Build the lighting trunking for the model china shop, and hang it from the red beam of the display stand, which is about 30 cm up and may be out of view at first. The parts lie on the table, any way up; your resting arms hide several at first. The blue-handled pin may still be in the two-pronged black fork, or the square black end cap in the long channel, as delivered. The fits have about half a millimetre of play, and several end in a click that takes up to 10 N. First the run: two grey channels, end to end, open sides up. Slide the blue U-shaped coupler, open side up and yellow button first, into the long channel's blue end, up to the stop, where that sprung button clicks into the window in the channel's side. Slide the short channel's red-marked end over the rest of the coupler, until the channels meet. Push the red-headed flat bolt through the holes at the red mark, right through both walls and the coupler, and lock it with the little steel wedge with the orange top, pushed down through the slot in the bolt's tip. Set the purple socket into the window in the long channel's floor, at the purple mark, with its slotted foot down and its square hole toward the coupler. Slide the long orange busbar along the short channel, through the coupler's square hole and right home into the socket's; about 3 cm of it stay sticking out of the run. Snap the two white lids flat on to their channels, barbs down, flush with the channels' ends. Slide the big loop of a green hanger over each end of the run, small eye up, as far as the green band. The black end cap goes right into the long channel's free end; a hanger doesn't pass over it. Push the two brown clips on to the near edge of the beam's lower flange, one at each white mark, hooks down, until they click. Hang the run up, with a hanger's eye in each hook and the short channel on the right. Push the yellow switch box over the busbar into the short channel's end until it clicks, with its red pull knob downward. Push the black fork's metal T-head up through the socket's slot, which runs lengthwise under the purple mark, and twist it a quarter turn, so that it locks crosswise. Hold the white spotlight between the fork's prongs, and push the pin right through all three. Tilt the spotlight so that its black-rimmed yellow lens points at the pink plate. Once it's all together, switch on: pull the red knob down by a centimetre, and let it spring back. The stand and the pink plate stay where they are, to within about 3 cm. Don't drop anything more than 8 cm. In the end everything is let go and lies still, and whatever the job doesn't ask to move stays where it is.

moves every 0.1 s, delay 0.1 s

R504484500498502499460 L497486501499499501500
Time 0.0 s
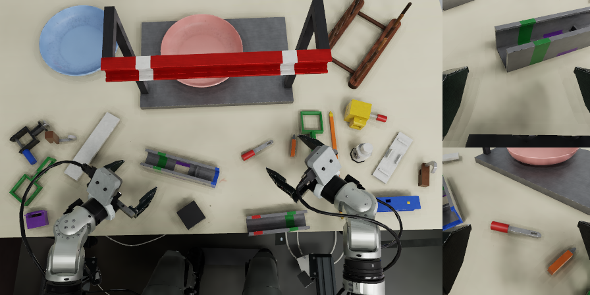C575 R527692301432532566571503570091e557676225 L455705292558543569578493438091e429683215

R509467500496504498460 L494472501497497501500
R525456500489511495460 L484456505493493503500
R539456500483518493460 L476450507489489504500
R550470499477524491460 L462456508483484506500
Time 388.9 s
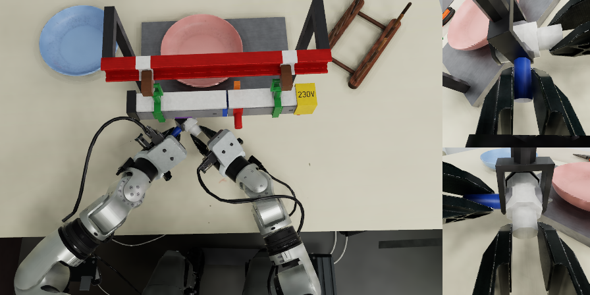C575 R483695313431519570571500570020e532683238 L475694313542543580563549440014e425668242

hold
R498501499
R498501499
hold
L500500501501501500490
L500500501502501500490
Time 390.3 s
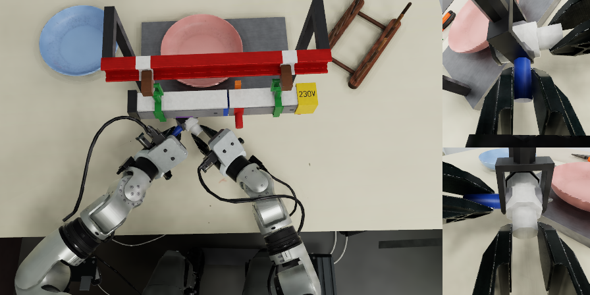C575 R483695314431518570571500570020e532683238 L475693314543542580562550440014e426668242

R498500498 L511487501504503496490
R497500498 L512486501504503496490
R497500498 L512486501504503496490
R497500498 L512486501504503496490
R497500498 L511486501504503496490
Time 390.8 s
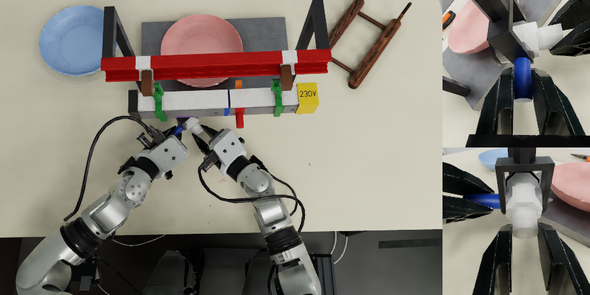C575 R483695314432518570572500570020e532683238 L475693314543542580562550440014e426668242

R497500498 L511487501504503496490
R496500498 L511487501504503496490
R496500498 L511486501504503496490
R496500498 L511486501504504496490
R496500498 L511487501504503496490
R496500498 L510487501505505495490
R496500498 L509487501506506495490
R496500497 L509487501506505495490
R496501497 L510487500505504496490
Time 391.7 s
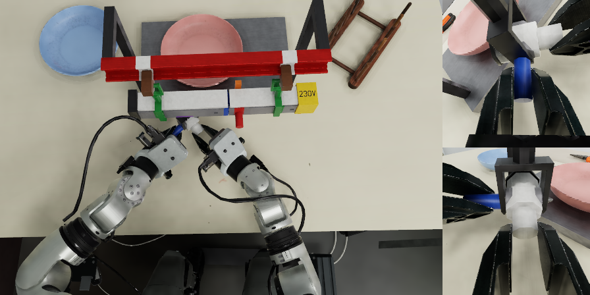C575 R483695314432518571572500570020e532683238 L475693314545541579562550439014e426668242

R496501497 L510487500505503496490
R496501498 L510487500504503496490
R497501498 L510487500504503496490
R497501498 L510488500504503496490
R497500497 L510487500504503496490
R497501497 L510487500504503496490
R497500498 L511488501504504495490
R497500498 L511488502505505494490
R497501497 L513486502505505494490
R496501497 L514484502506504494490
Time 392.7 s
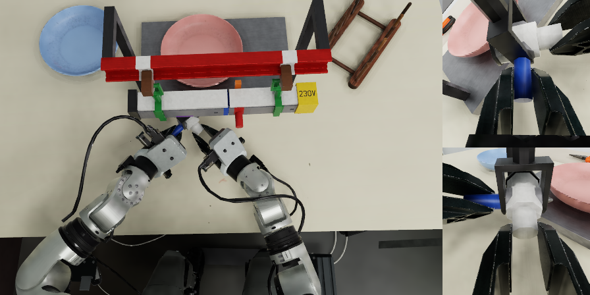C575 R484695314432518571572499569020e532683238 L476694314547540579562550439014e426668242

R496500497 L515483501505504495490
R496501496498498501490 L515481501506504494490
R495501496498497501490 L516479501506505494490
R495501496498497501490 L518478501507505494490
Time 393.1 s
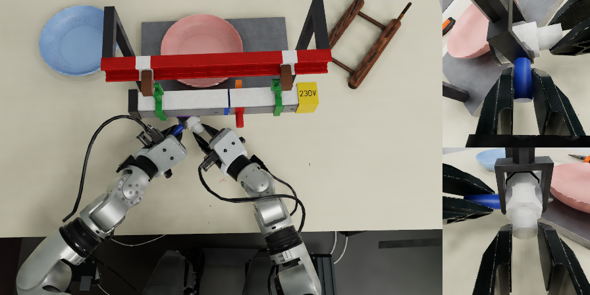C575 R484695314432519571572499569020e532683238 L476694314547539579562550439014e426669242

R495501496499497501490 L519476501507506493490
R495501496499498501490 L520475501507506493490
R494501496499498501490 L521473501508506493490
R494501496499498501490 L522472501508507492490
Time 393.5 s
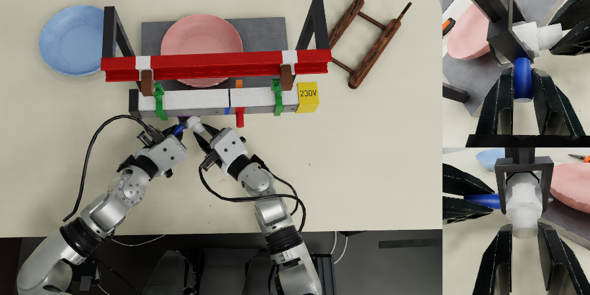C575 R484695314432519571572499569020e533682238 L476693315547539579562550439014e426669242

R494501496498497501490 L523470501509507492490
R494501495498497501490 L525469501509507491490
R494501495498497501490 L524469500509507491490
R493501495498497502490 L524470500509507492490
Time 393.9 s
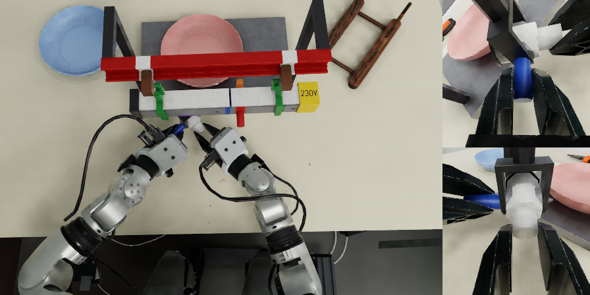C575 R485695315433519572573499569020e533682238 L477693315547539579562550439014e426669242

R493502495498497502490 L523470500509507492490
R493502495499497502490 L523470500509507492490
R492502495499497501490 L523470500508507492490
R492502494498497501490 L523470500508507492490
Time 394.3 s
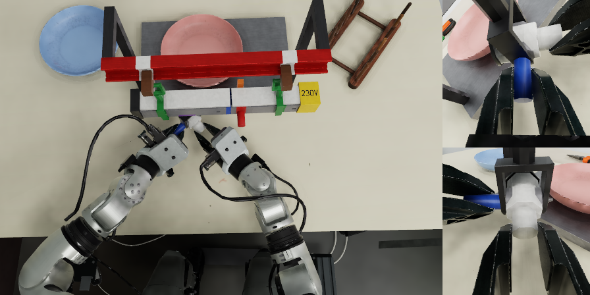C575 R485695315433518572573499569020e533682238 L477693315547539579562550439014e426669242

R492502494498497501490 L522470499508508492490
R492502494498497501490 L522470499509508492490
R492502494498497501490 L516478500506506494490
R492502494498497501490 L510487501504503495490
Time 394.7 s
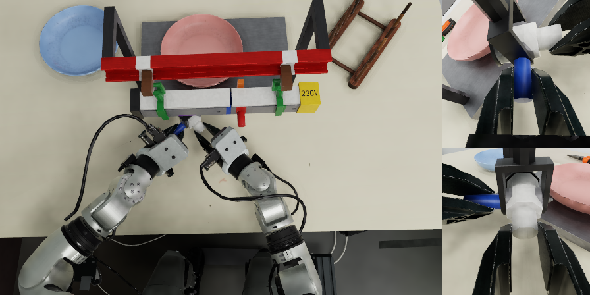C575 R485695315433519572573499569020e533682238 L477693315547539579562550439014e426669242

R493502494498497501490 L511487500504504495490
R493501495499497501490 L512486500505504495490
R493501495499497501490 L512485500505503495490
R492501494499497501490 L512485500505503495490
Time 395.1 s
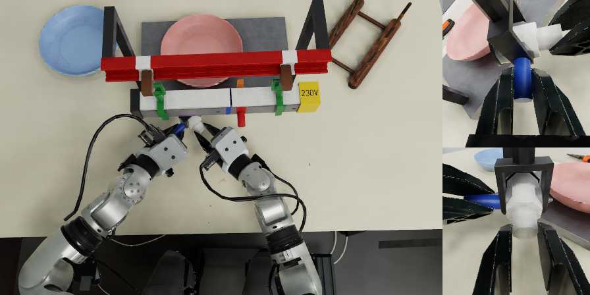C575 R485695315433519572573499569020e533682238 L477693315547539579562549439014e426669242

R492501494499497501490 L512485500505503495490
R492501494499497501490 L512485500505504495490
R492501494499497501490 L512485500505504495490
R492501494499497501490 L512485500505504495490
R492501494499497502490 L512485500505503496490
R492501494499497502490 L512485500504503496490
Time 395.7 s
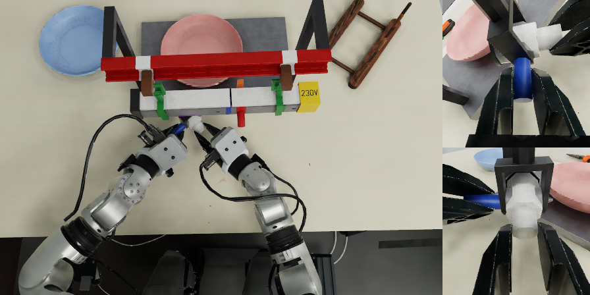C575 R485695315433519572573499569020e533682238 L477693315548539579562549439014e426669242

R493501494499497501490 L511486499505504496490
R493501494499497501490 L510486499506505495490
R493501494499497501490 L510486499506505495490
R493501495499497501490 L510486499505505495490
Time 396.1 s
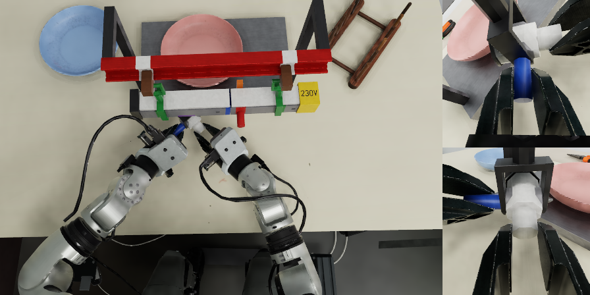C575 R484695315433519572573499569020e533682238 L476693315548537579562550439014e426669242

R493501495499497501490 L510486500505504496490
R493501495499497501490 L511486500504504496490
R494501495499497501490 L511486500504503496490
R494501495499497501490 L511486500504503496490
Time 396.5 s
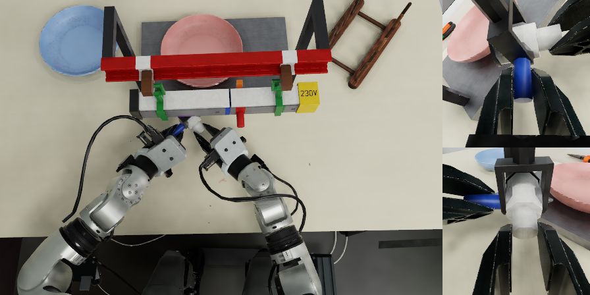C575 R484695314433519571573499569020e533682238 L476693315549537579561550439014e426669241

R494501495499497501490 L511486500504503496490
R494501495499497501490 L511486500504503496490
R494501495499497501490 L512486501505504496490
R494501495499497501490 L513486502505504495490
R494501495499497501490 L514484502505504495490
R493501495499497502490 L515483502505504495490
R492501495498497502490 L516481501506504495490
R492501494498497502490 L517479501506505494490
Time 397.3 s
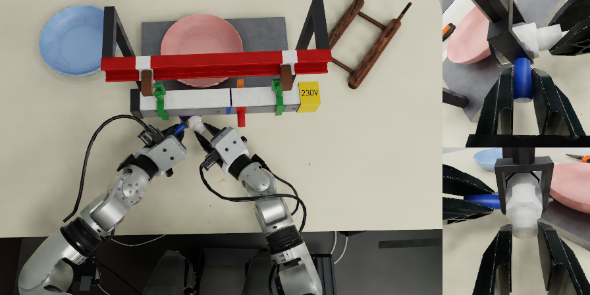C575 R485695315433519572573499568020e533682238 L477693315549537579561550439014e426669242

R492501494498496501490 L518478501507505494490
R492501494498496501490 L519476501507506493490
R491501494498496501490 L520475501507506493490
R491501493499496502490 L521473500508506493490
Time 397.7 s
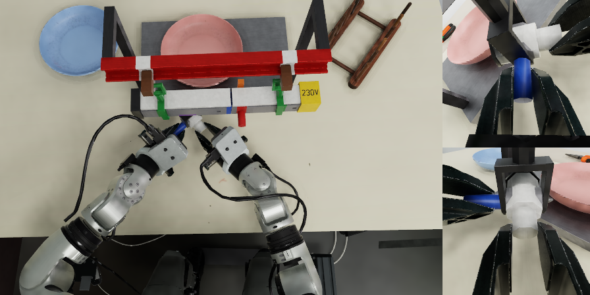C575 R485695315433519572573499568020e533682238 L477693315549536579561550439014e427669242

R491501493499496502490 L523471500508507492490
R491501493499496502490 L524470500509507492490
R491502493498496502490 L525468500509507491490
R490502493498496501490 L527467500509508491490
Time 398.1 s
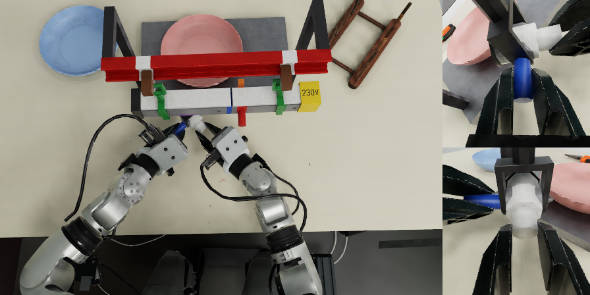C575 R485695315433519572573499568020e533682238 L477693315549536579561550439014e427670242

R490502493498496501490 L528465500510508491490
R490502492498496501490 L529464500510509490490
R489502492498495502490 L528464499510509490490
R489502492498495502490 L527464499510509490490
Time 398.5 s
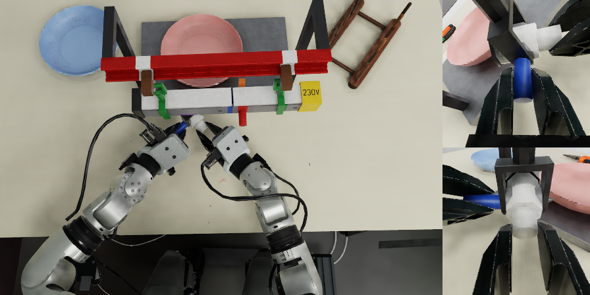C575 R486695315434519573574498567020e533682238 L478693316549536579561550439014e427670242

R488502492498495502490 L527464499510509490490
R488502492498495502490 L527465499510509490490
R488502492498495502490 L527465499510508490490
R488502492498495502490 L527464498510508490490
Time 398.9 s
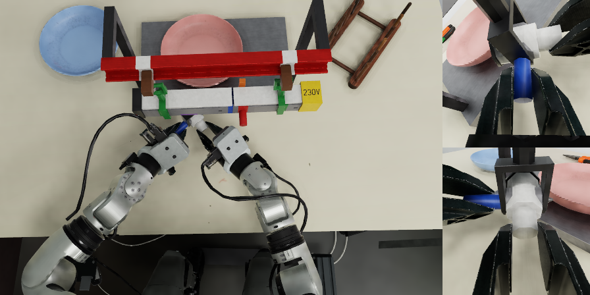C575 R486695315434519573574498567020e533682238 L478693316550536579561550439014e427670242

R488502492498495502490 L527465498510508491490
R488502491498495502490 L527465498510508491490
R488502492498495502490 L518476500507506493490
R488502492498495502490 L509487501504503496490
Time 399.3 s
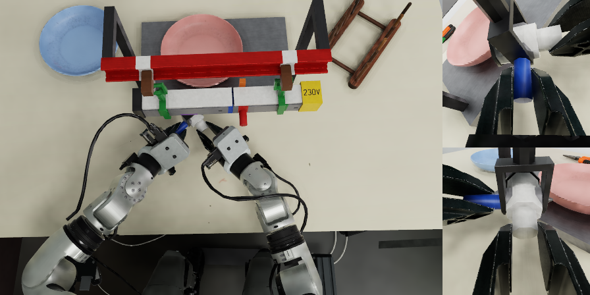C575 R486695315434518573574498567020e533682238 L478693316549536579561550439014e427670242

R488502491498495501490 L509487502505503496490
R488502491498495502490 L510486501505503496490
R488501491498495502490 L511485501505503496490
R488501491498495502490 L511485501505503495490
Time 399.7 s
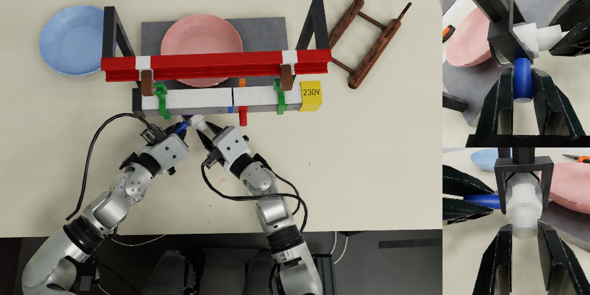C575 R486695316434519573574498567020e533682238 L478693316550536579561550439014e427670242

R488501491498495502490 L511485501505503495490
R488501491498495502490 L511484501505503495490
R488501491498495502490 L511485501505503496490
R488501491498495502490 L511485501505503496490
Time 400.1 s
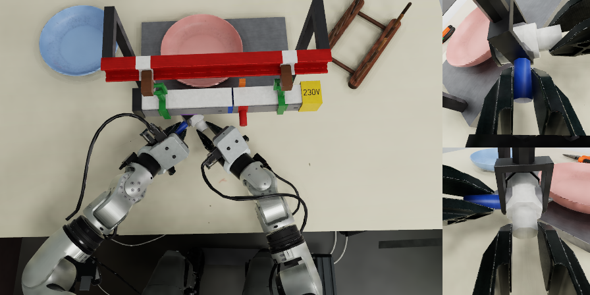C575 R486695316434519573574498567020e533682238 L478693316550536579561550439014e427670242

R488501491498495502490 L508486500504502496490
R488501491498495502490 L506487498504502496490
R488501491498495502490 L504489496503501497490
R489501492499495502490 L503490496502500497490
R491501493499496502490 L503491496502500497490
R492501494499497501490 L503491497502500497490
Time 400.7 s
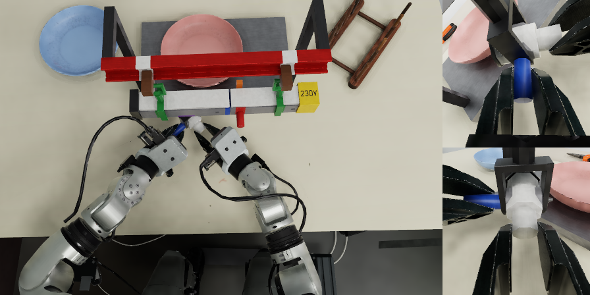C575 R484695315432519571572499569020e533682238 L476693315548536580562551440014e426670241

R494500495 L503491497502500497490
R495500496 L504492498502500497490
R496500497 L505491499502501497490
R496500497 L505491499502502497490
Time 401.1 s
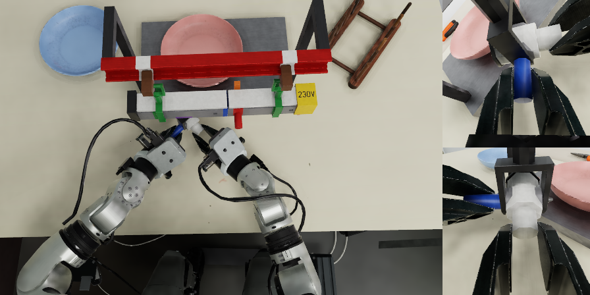C575 R484695314432519570572500570020e532682238 L476694314547537580562551440014e426669241

R496500497 L505492499502502497490
R497500497 L506491500502502496490
R497500497 L506492500502501496490
R497500497 L506492500502501496490
R497500498 L506492500502501496490
R497500497 L506491500502502497490
R497500497 L506491500502502497526
R497500497 L506492500502502497526
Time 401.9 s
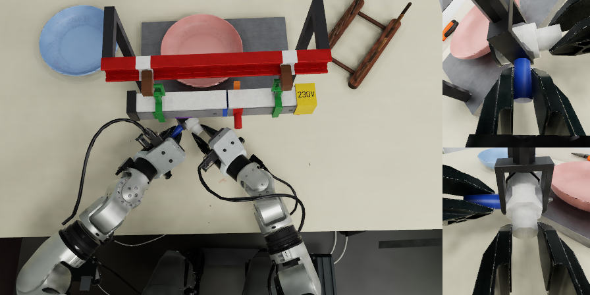C575 R483695313430519569570500571020e532683238 L476693314547536580562551440018e426669240

L505493500501501497520
R504501503 L503496499
R504500503 L503498499
R504501503 L502499499
